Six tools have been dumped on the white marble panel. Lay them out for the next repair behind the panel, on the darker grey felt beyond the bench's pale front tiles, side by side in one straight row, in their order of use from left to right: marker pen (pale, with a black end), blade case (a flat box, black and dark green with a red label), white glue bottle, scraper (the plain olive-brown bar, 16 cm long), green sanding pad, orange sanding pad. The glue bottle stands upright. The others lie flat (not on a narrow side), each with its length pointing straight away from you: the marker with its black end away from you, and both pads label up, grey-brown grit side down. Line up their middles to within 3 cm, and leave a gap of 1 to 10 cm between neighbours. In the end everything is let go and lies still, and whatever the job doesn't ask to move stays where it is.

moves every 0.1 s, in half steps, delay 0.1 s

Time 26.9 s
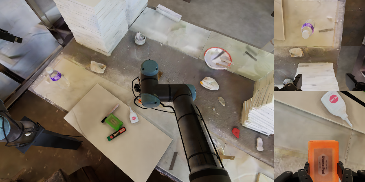C566 R517712338500600501404500529057 L365627370522588542411501546087

R721534558498524500490
R779540555498528500490
R714532537498522500490
R734536529498524500490
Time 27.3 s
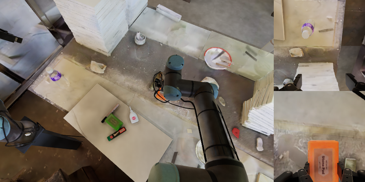C566 R547716346500600501408500539057 L365627370522588542411501546087

R701532518498520500490
R650526509498514500490
R597518504498510500490
R553512500
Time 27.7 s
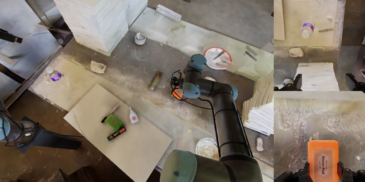C566 R571719349500600501412500547057 L365627370522588542411501546087

R524510499
R512508499
R504508499
R502506498
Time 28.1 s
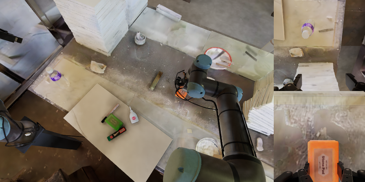C566 R576719349500600500412500548057 L365627370522588542411501546087

R500506498
R500506498
R500506498
R500506498
R500506498
R500506498
R500504498
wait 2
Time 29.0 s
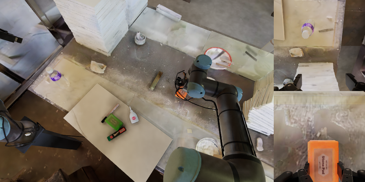C566 R576720349500600500412500548057 L365627370522588542411501546087

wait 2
R500510500
R500518500
R500524500
R500526500
R500524500
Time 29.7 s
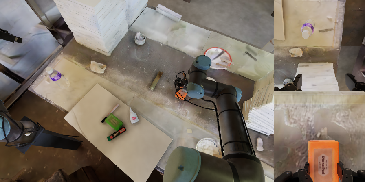C566 R576722349500600500413500548057 L365627370522588542411501546087

R500522500
R500518502
R500512502500500500518
R500508502500500500518
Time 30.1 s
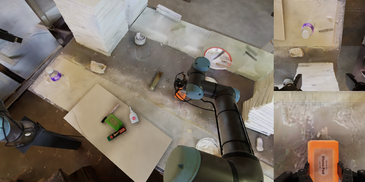C566 R576724349500600500413500548057 L365627370522588542411501546087

R500504500500500500518
R500502500500500500518
R500500502500500500518
R500500502500500500505
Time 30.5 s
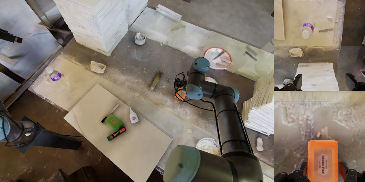C566 R576725349500600500413500548072 L365627370522588542411501546087

hold
hold
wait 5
R500488498500500500506
R500476498500500500506
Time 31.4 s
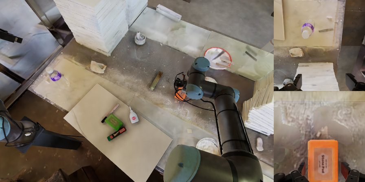C566 R576725349500600500413500548075 L365627370522588542411501546087

R500464498500500500506
R500454500502500500506
R500460502
R500470502
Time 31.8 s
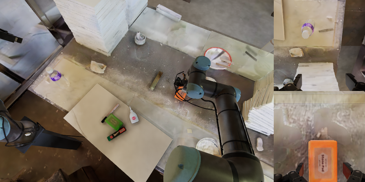C566 R576722349500600499413500548081 L365627370522588542411501546087

R500480502
R500486500
R500490500
R500492500
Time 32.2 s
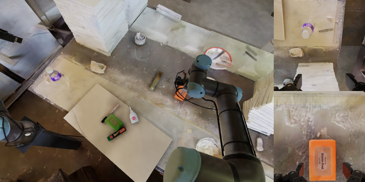C566 R576720349500600500413500548081 L365627370522588542411501546087

R500496500
hold
R479496499500494500500
R422494491500476500500
R339490477500448500500
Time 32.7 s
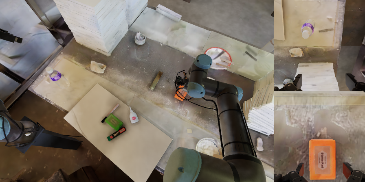C566 R575719349500600500412500548081 L365627370522588542411501546087

R243486454500418500500
R275488457500426500500
R214486426500406500500
R285490438500428500500
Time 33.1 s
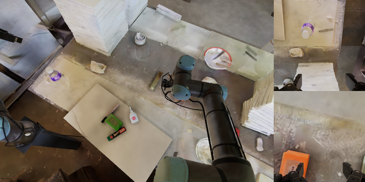C566 R552717345500600500403500524081 L365627370522588542411501546087

R227488400500406500500
R291492419500428500500
R238490375500406500500
R300492398500426500500
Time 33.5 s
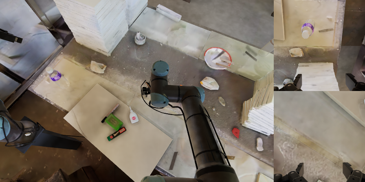C566 R523716336500600500401500489081 L365627370522588542411501546087

R258492356500406500500
R318494386500428500500
R292494351500414500500
R289494329500408500500
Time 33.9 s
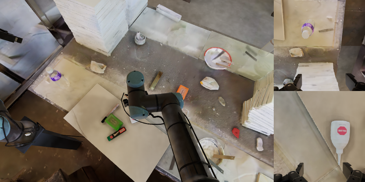C566 R496715322500600500410500456081 L365627370522588542411501546087

R333496360500426500500
R347498359500428500500
R386498387500444500500
R422500419500460500500
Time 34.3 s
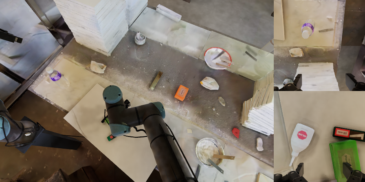C566 R475714304500600500429500430081 L365627370522588542411501546087

R451500448500474500500
R473502471500486500500
R486502485500492500500
R492502494
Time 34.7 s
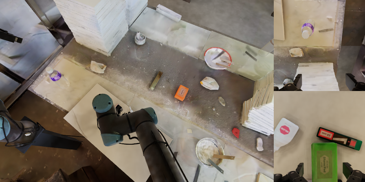C566 R468714296500600500439500421081 L365627370522588542411501546087

R495502497
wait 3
R498514498
R500526498
R500534500
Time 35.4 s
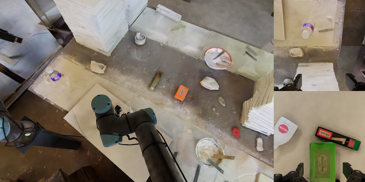C566 R467714296500600500440500420081 L365627370522588542411501546087

R502536498
R502532500
R502530498
R502526500
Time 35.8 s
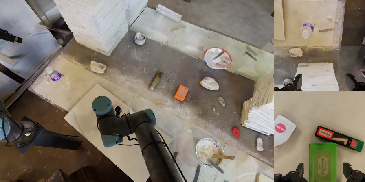C566 R467718296500600500440500420081 L365627370522588542411501546087

R502526500
R502524500
R502524500
R502524498
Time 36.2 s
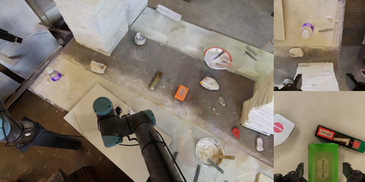C566 R467720296500600500440500420081 L365627370522588542411501546087

R502520498
R502516498
R502510500500502500460
R502508500500502500460
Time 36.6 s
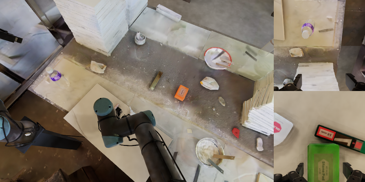C566 R467722296500600500440500420081 L365627370522588542411501546087

R500504500500502500460
hold
R500502500500500500460
R502502500500500500460
